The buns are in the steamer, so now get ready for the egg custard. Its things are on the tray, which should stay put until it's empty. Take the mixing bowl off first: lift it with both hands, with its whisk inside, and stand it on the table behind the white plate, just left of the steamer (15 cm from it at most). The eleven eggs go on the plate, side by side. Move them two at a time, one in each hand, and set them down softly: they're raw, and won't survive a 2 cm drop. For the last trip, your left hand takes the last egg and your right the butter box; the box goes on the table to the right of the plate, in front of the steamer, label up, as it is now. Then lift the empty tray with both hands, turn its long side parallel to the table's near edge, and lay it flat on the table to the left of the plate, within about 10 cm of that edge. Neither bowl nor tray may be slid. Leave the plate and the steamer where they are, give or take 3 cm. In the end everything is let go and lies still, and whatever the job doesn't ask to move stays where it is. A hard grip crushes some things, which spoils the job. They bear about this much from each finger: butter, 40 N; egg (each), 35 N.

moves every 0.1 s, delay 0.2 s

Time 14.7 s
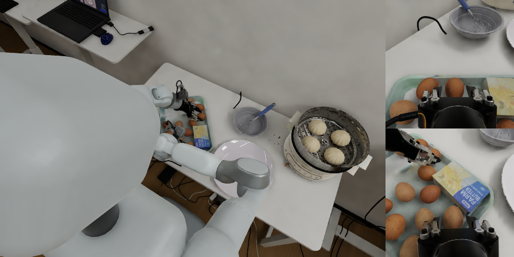C560 R496761375532586540580499439056e547670299 L513762419565576511515501401055e395666370

R500500500500500500484 L500499500500500500484
R500494500500500500484 L500494500500500500484
R500488500500500500486 L500489500500500500486
R503474500500500500492e510483505 L502476500500500499492
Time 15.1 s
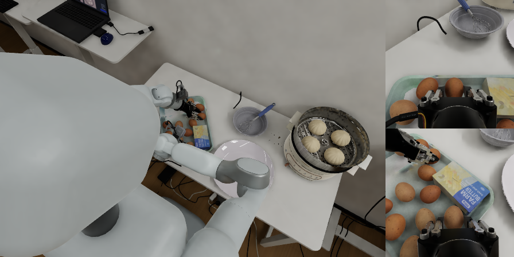C560 R496761375532586540580499440041e547669300 L513762419564576510515501401040e394665371

R507464499500500500492e515477505 L504465499500500499492
R522464496501499500492 L514463492500501499492
R534470490501498500490 L522466483
R555483481500497499490 L534477469500502499490
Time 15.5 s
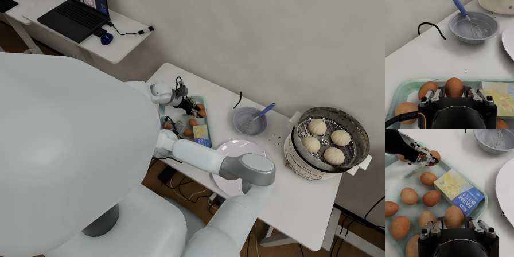C560 R496751374531586540580499441041e552664300 L513754417564576510515501401040e392662371

R567491477500495500490 L542485461501503499490
R576498472500495499490 L548492453500504499490
R579499470500495499490 L547496453499503499490
R578500469500494499490 L547498452499503499490
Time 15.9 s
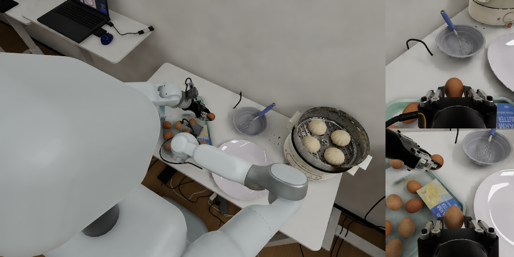C560 R515745367527586544585500448041e568655287 L527747406564576509512502401040e397663372

R580499470500494499490 L547498452500504499490e536505500
R579500469499494499490 L548498453500504499490e539503500
R580499469500495498490e519481427 L547497455500504500490
R578500470500496498490e511486431 L544501457
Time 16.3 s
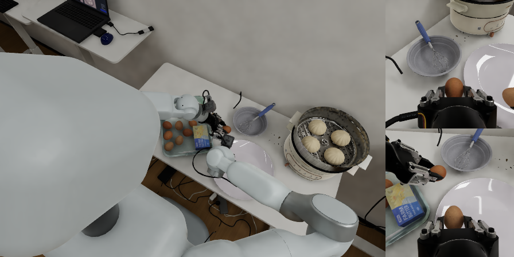C560 R542745357521586547592500460041e584645262 L546746386565576506508501400040e410667371

R576503469500498500490 L542504459500502500490
R565513474500499500490 L532515467e535502493
R554521478499500499490 L524522477500501500490e530499494
R531530485 L511530492
